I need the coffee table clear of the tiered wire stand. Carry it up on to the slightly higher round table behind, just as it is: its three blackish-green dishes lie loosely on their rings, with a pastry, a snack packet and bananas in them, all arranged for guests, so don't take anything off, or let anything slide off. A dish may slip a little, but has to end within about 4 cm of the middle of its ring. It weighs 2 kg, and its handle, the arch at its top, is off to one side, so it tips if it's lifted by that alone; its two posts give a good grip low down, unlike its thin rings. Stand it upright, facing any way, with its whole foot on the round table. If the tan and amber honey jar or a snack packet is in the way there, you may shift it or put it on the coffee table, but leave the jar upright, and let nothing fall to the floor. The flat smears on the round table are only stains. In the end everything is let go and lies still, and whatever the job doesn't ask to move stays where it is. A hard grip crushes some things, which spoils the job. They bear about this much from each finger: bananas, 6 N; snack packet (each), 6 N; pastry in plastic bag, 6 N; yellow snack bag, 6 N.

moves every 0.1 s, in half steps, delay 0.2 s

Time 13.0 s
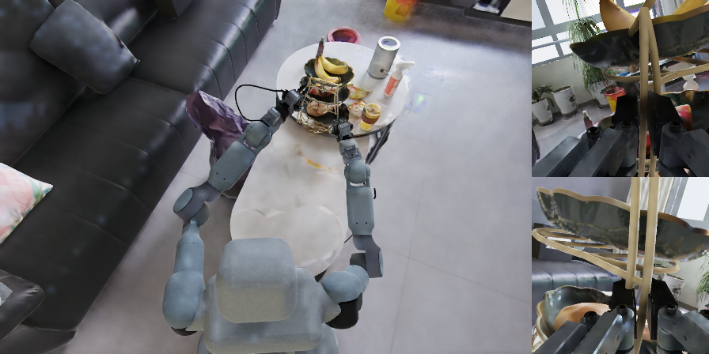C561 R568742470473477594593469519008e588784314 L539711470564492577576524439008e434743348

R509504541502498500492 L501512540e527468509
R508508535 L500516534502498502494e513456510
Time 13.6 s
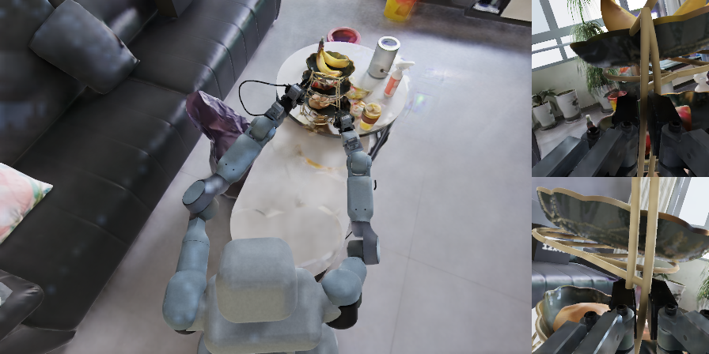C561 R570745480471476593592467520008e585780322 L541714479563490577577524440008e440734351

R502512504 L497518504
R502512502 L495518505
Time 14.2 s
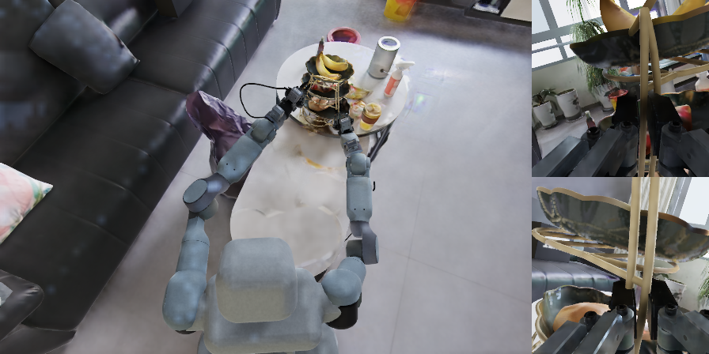C561 R571748480471475593592467520008e585780323 L541718479563490577576525441008e440733351

R500510502 L495516505
R500510502 L495516505
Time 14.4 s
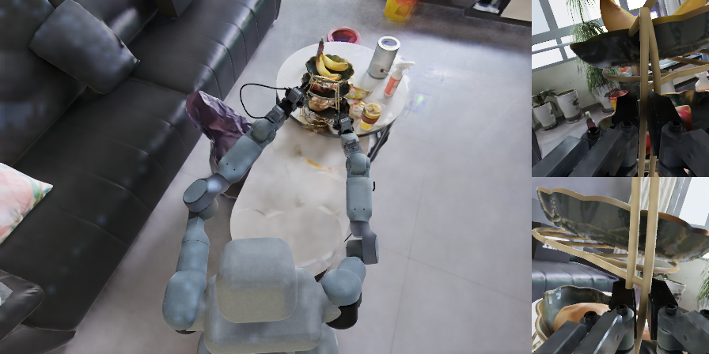C561 R571748480471475593592467520008e585780323 L541718479563489577576525441008e440733351

R500508500 L493516505
R500508500 L493516505
R500508500 L495516505
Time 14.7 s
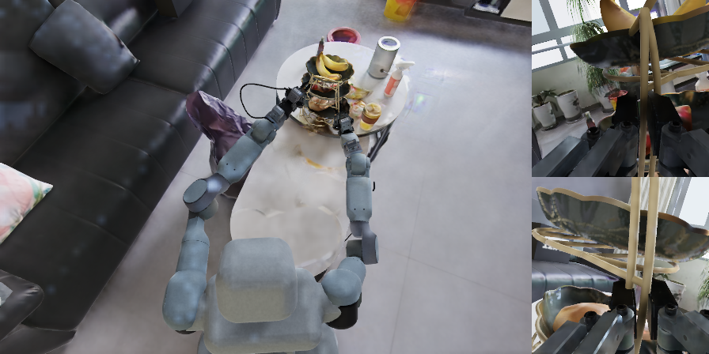C561 R571748480471475593593468520008e585780323 L541718479563489577577525441008e440733351

R500508500 L495514505
R500508500 L495514505
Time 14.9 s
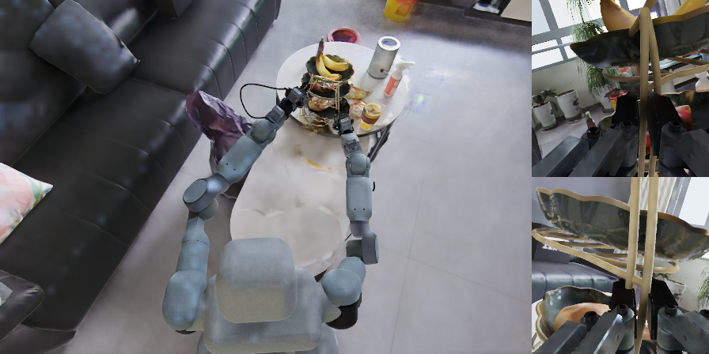C561 R571748480472475593593468520008e585780323 L541718479563490577577525441008e440733351

R500508500 L495514505
R500508500 L495514505
R500508500 L495512505
R500506500 L497512504
R500506502 L497512504
R500506500 L496512502
R500506500 L496512502
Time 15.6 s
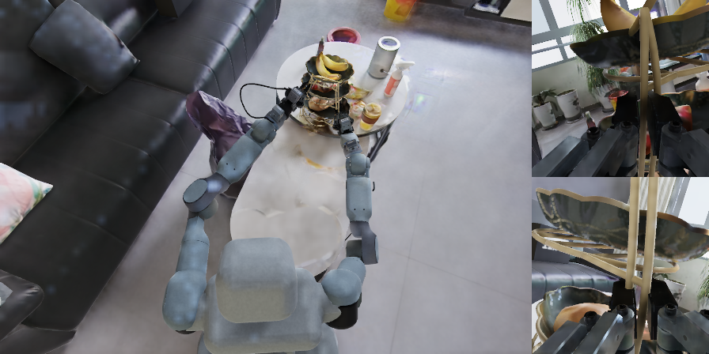C561 R571748480472475593593468520008e585780323 L541718479563490577576525441008e440733351

R500506500 L496512502
R500506500 L496512502
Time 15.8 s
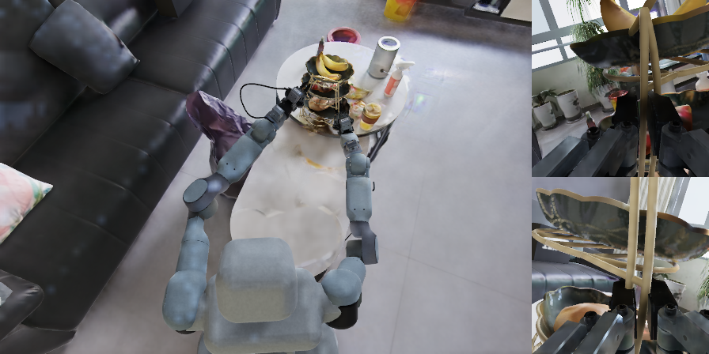C561 R571748480472475593593468520008e585780323 L541718479563490577577525441009e440733351

R500506500 L496512502
R500506500 L496512502
R500506500 L496512502
R500506500 L496512502
R500504502 L497512504498498500514
R500504502 L497512504498498500507
R500504502 L498508502
R500504502 L504488498
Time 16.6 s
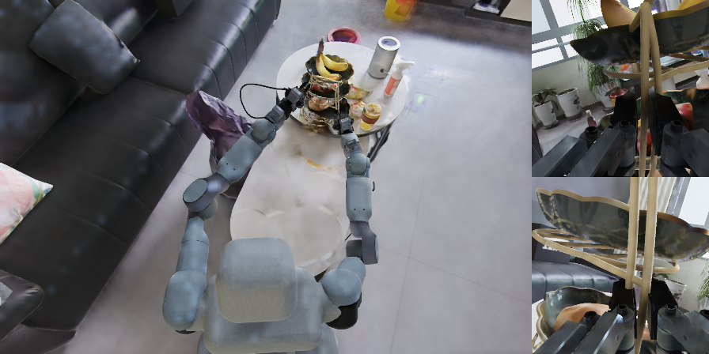C561 R571748480471475593593468520008e585780323 L540721480562492578577525441015e440733351

R500504502 L504486498
R500504502 L502490498
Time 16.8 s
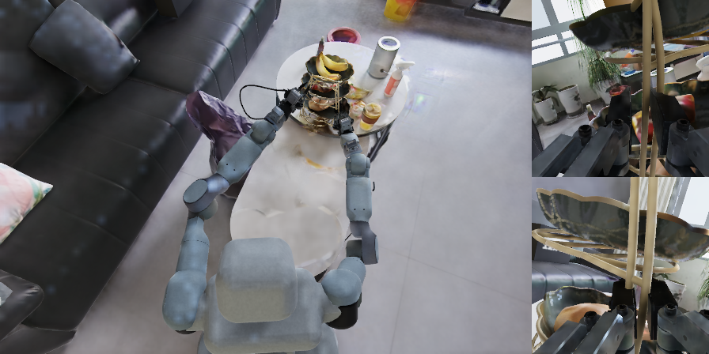C561 R571748480471475593593468520008e585780323 L540721480562491578577525441015e440733351

R500504500 L500504500
R500504500 L498516502
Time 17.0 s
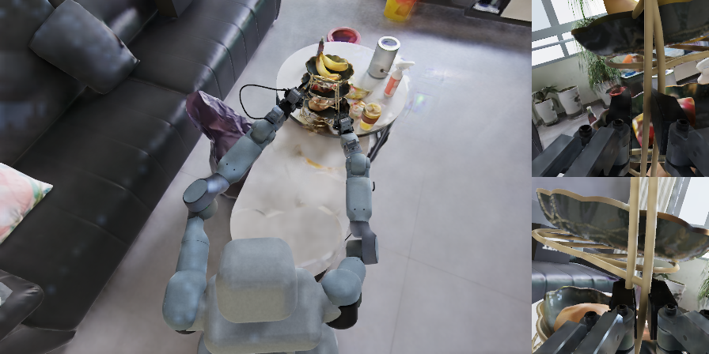C561 R571748480471475593593468520008e585780323 L540720480562491578577525441015e440733351

R500504504 L489520495500500500514
R503504506496500500493 L484516484500500502514
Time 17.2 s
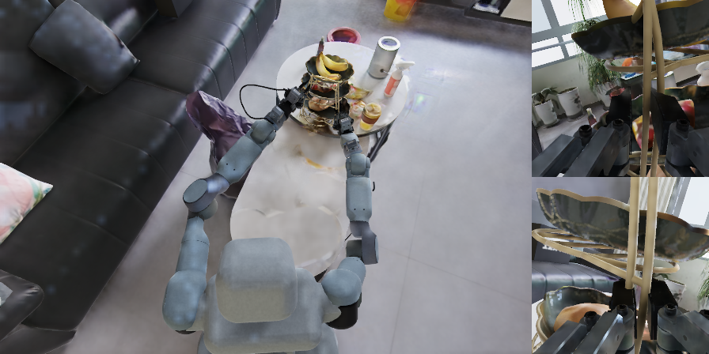C561 R571748480471475593593468520008e585780323 L540721480562490578577525441017e439734351

R505506511492500503493 L469510464496500500523
R506506513490500503493 L463512444492502499516
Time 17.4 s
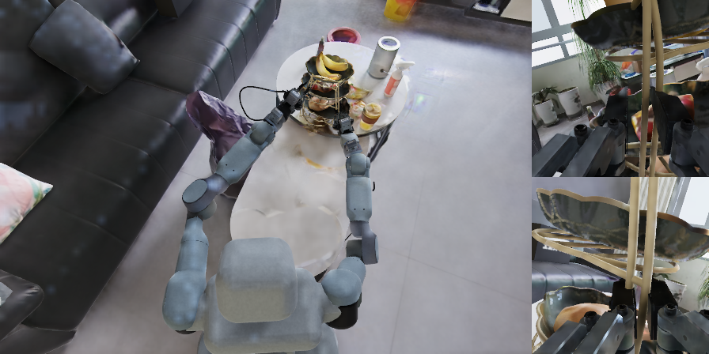C561 R571748481471476593593468520008e585780323 L538722479562490578577525442026e436734350

R508508515490500503493 L461506432479504497516
R510510517488500503493 L463502428469504496509
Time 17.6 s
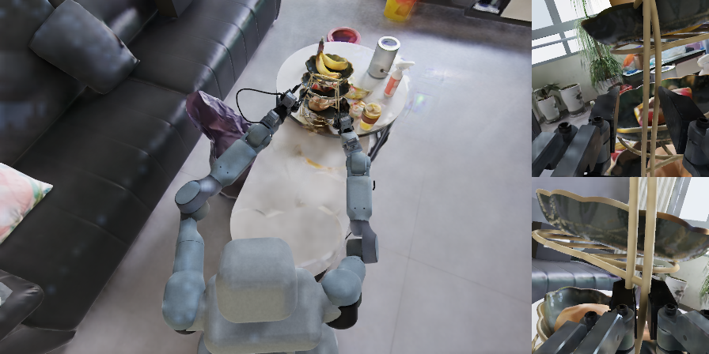C561 R571748482471478593593470522008e584779324 L533723475561493579578524442040e427736349

R514510516488502503493 L476488440479504495507
R514512516488502503493 L487490459487504496500
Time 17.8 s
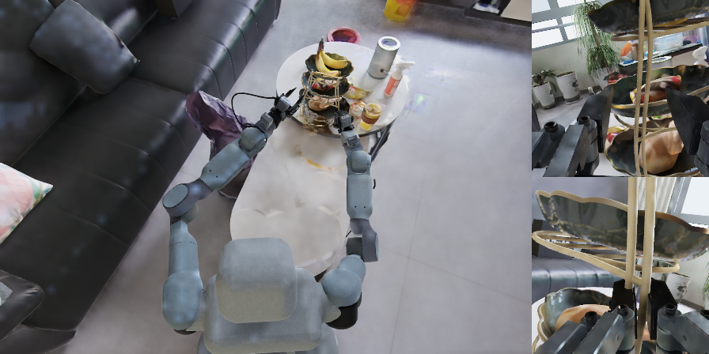C561 R571748483471481594593472523008e584778325 L528724469562502579578515439047e419736347

R514512512490502503493 L496502480492504499500
R513512508494502503493 L497500494
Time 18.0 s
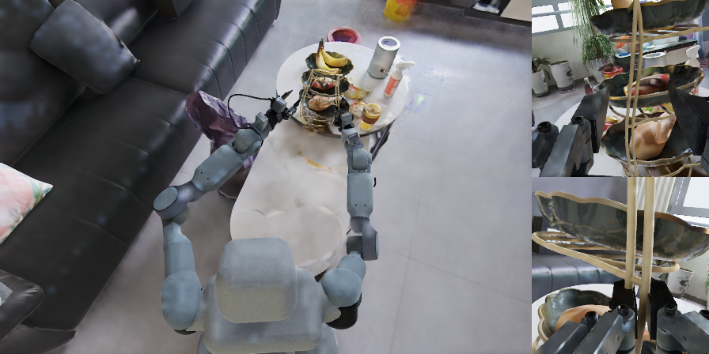C561 R571748485471483594593474524008e584777326 L526723464563504578577511437050e414736345

R511512505
R508512503
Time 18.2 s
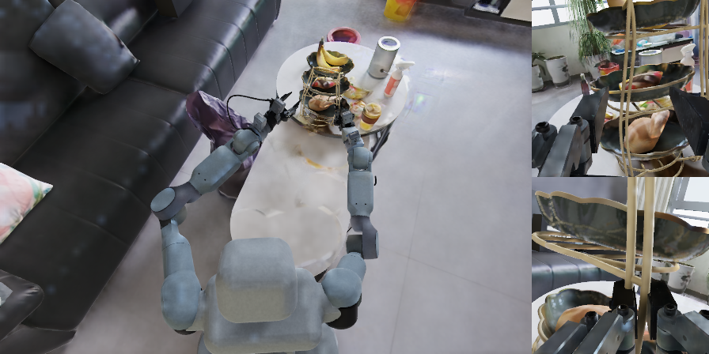C561 R571748485471485595594475525008e584777327 L526723464563505577577511437050e413736345

R508510503
R508510503
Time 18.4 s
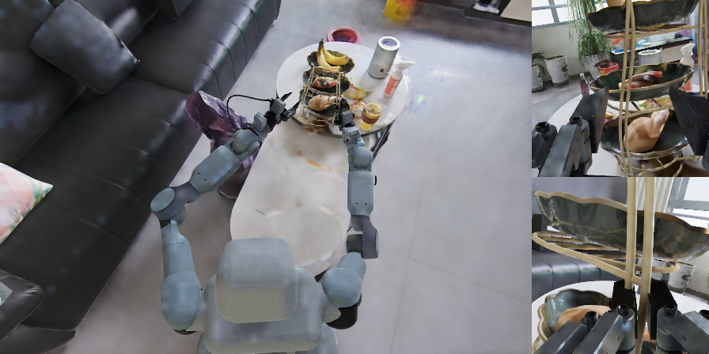C561 R572748486471485595594475525008e584776327 L526723463563505577577510437050e413736345

R508510503
R508510503
R508510503
R508510503
R508510501
R508510501
R508510501
R508510501
R508510501
R508510501498502500514
R508510501498502500506
R506508501
R500488500
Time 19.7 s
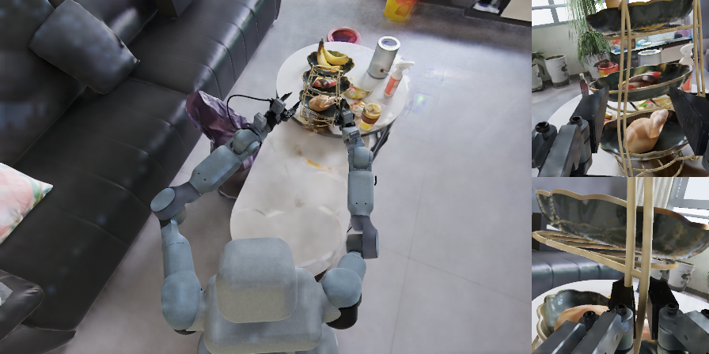C561 R573752486472487595594475524015e584777327 L526723463563505577577510437050e413736345

R500484500
R500486500
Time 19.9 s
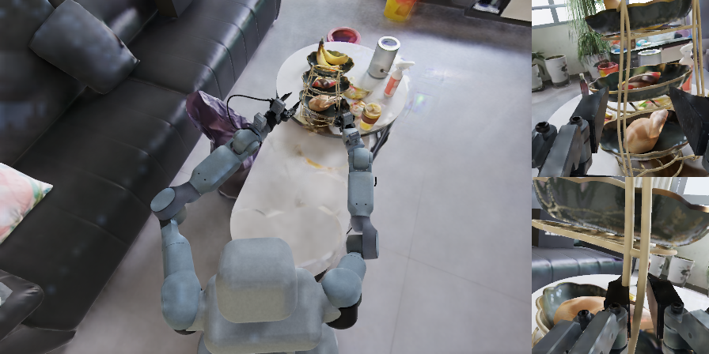C561 R573752486472487595594475524014e584777327 L526723463563505577577510437050e413736345

R502498502
R504512501
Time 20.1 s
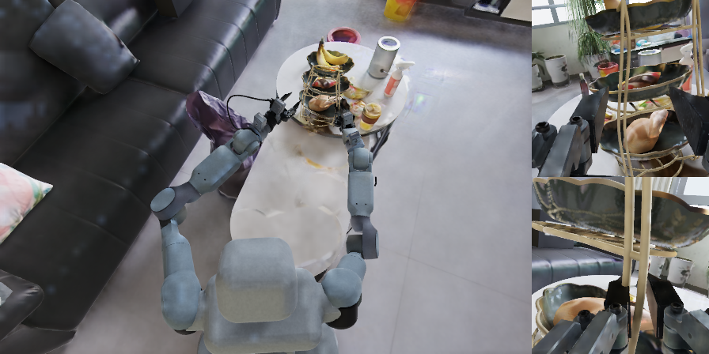C561 R573751486472486595594475524014e584777327 L526723463563505577577510437050e413736345

R507518491498500500513
R508520481496500500513
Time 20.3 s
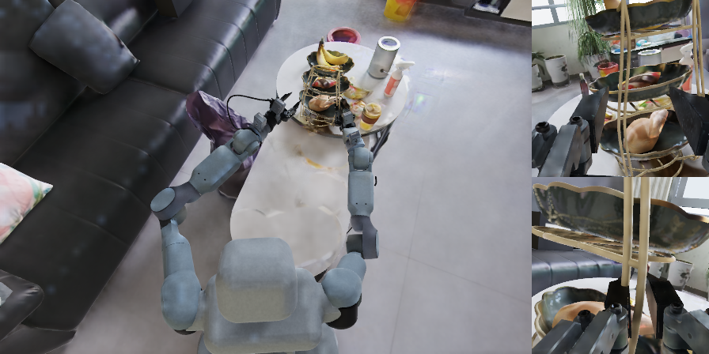C561 R573750486472485595594475524014e585777327 L526723463563505577577510437050e413736345

R513516458498500500517
R517512439500500500511
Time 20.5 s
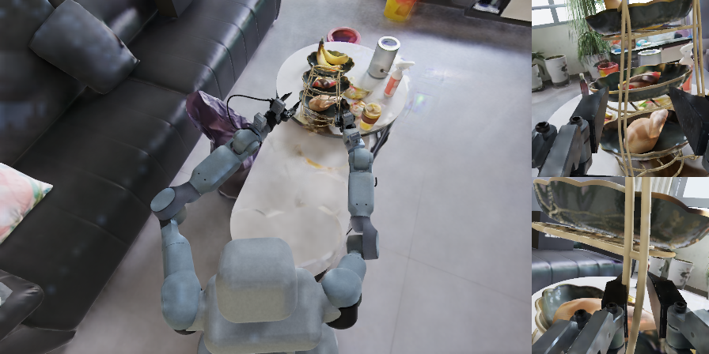C561 R574752484472486595594475524024e586778325 L526723463563505577577510437050e413736345

R521514427494500501514
R520512421486500502510
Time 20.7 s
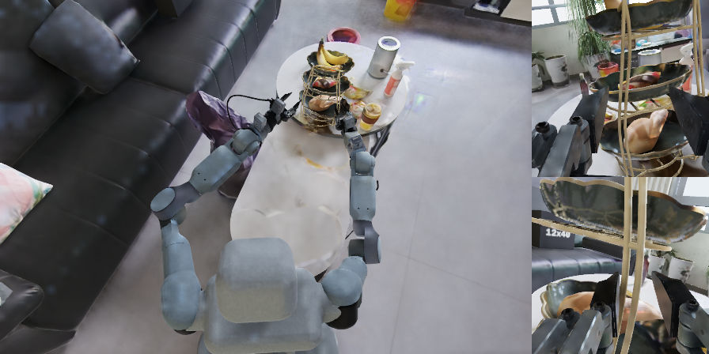C561 R576753478472486595594475524033e588780319 L526723463563505577577510437050e413736345

R517498423478500505511
R515492426470500506507
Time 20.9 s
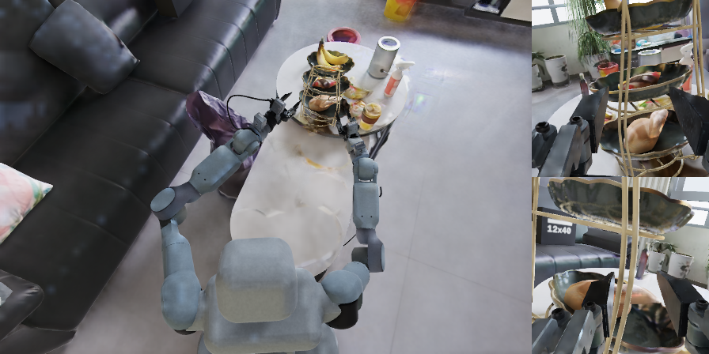C561 R578755471472491596594478525041e592783313 L526723463563505577577510437050e413736345

R509488444478498505506
R505488461488498501500
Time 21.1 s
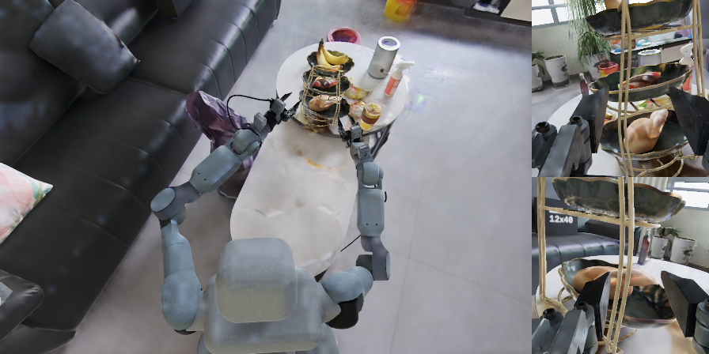C561 R580754462472503596595484528047e596783307 L526723463563505577577510437050e413736345

R502502482492500501500
R501500494
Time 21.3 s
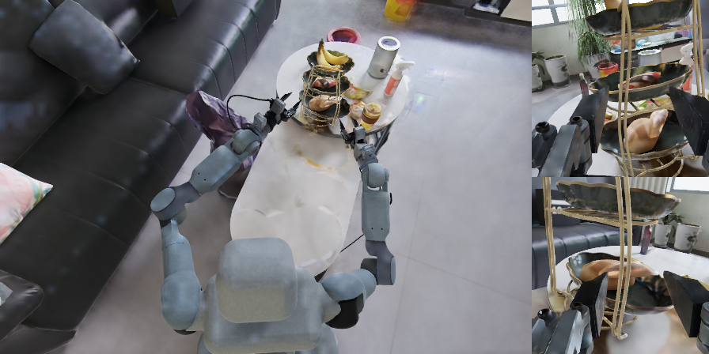C561 R581754459472506596595486529049e598783305 L526723463563505577577510437050e413736345

hold
R500504498
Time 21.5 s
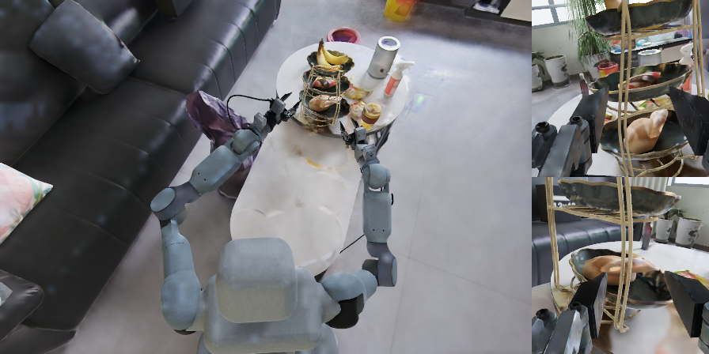C561 R581753459472507596595486529049e598783304 L526723463563505577577510437050e413736345

R500504498
R500504498
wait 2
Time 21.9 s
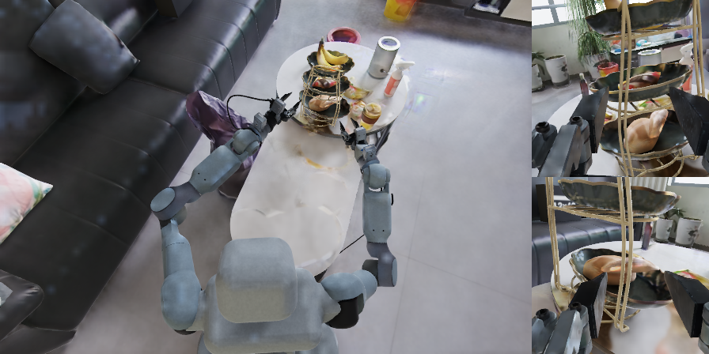C561 R581754459472507596595486528049e598783304 L526723463563505577577510437050e413736345

hold
hold
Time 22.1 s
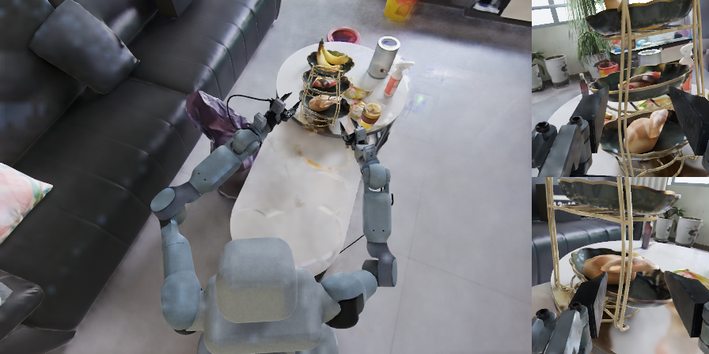C561 R581754458472507596595486528049e598783304 L526723463563505577577510437050e413736345

hold
hold
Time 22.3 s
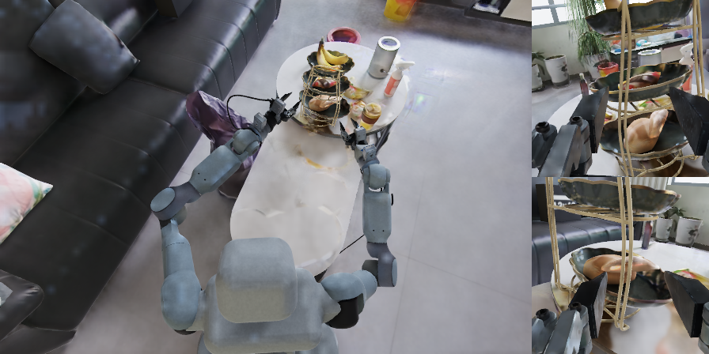C561 R581754458472507596595486529049e598783304 L526723463563505577577510437050e413736345

hold
hold
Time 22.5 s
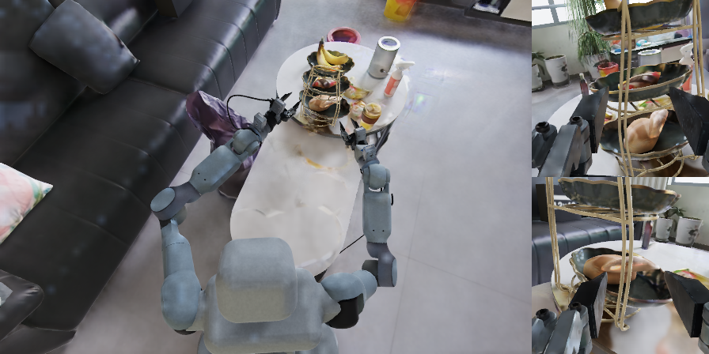C561 R581754458472507596595486529049e598783304 L526723463563505577577510437050e413736345

hold
hold
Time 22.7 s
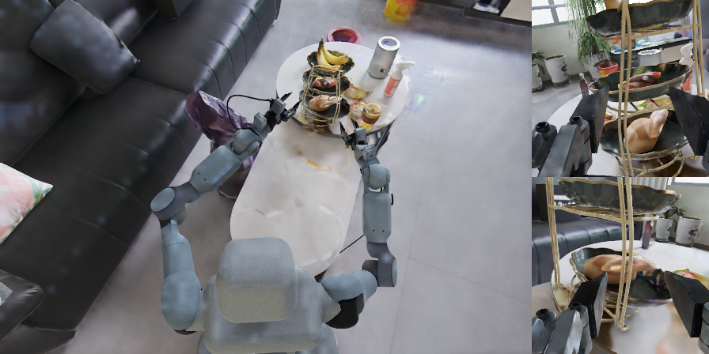C561 R581754458472507596595486529049e598783304 L526723463563505577577510437050e413736345

hold
hold
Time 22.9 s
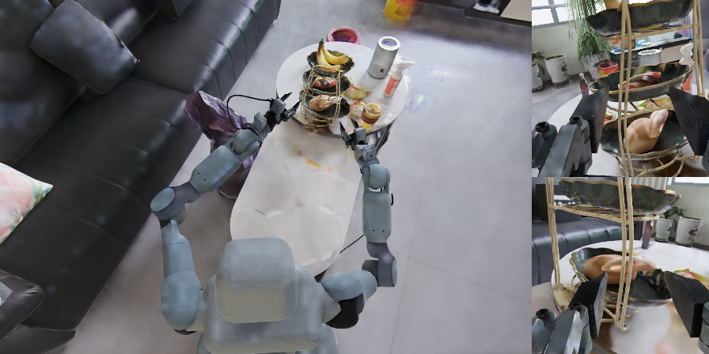C561 R581754458472507596595486529049e598783304 L526723463563505577577510437050e413736345

hold
hold
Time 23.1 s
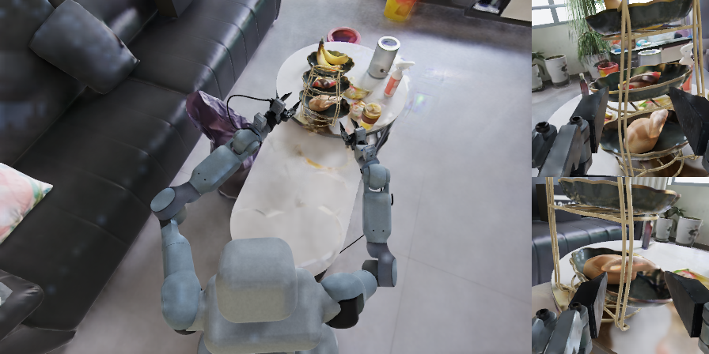C561 R581754458472507596595486529049e598783304 L526723463563505577577510437050e413736345

done
